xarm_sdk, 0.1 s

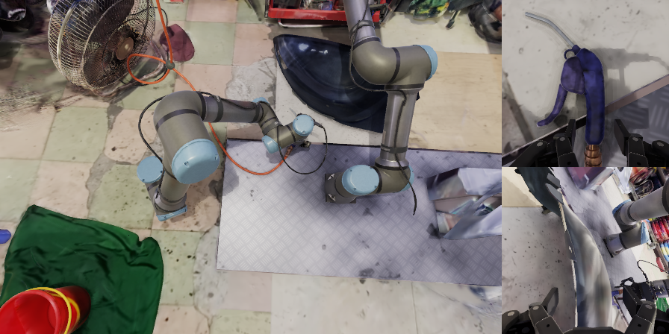R 585 -439 233, -82 -7 -57, -54 42 73, 88. L 220 -189 33, 18 -10 -98, -44 -90 1, 54. Camera -200 5 1067, 26 2 -96, 5 -100 0
right.set_servo_cartesian([584.8, -439.5, 232.8, 127.7, -22.5, -101.5])
right.set_gripper_position(850)
left.set_servo_cartesian([219.9, -189.4, 33.2, 179.7, -12.0, -25.9])
left.set_gripper_position(527)

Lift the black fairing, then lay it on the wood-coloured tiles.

right.set_servo_cartesian([584.3, -438.6, 233.0, 127.7, -22.4, -101.4])
right.set_gripper_position(811)
left.set_servo_cartesian([219.6, -189.0, 32.3, 179.7, -11.9, -26.0])
left.set_gripper_position(523)
